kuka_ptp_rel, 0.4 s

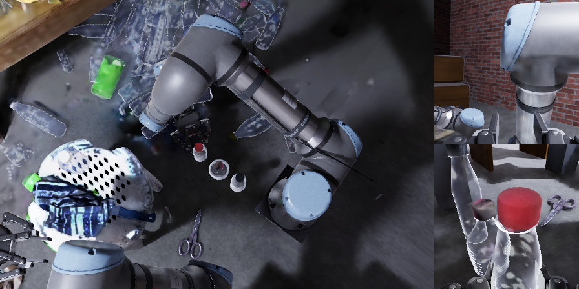R joints -88 -155 -100 -70 117 -161, 347 -225 107, -75 42 -51, 50 86 -2, 45. L joints -65 -120 -64 -180 82 177, 372 215 789, -84 -53 8, -53 85 5, 40. Camera 91 15 1844, 12 -17 -98, -80 -60 0

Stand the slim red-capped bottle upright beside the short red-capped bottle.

R: PTP_REL {A1 -0.08, A2 -0.07, A3 0.14, A4 -0.13, A5 -0.03, A6 -0.14}
R: GRIP(4.8)
L: GRIP(40.5)
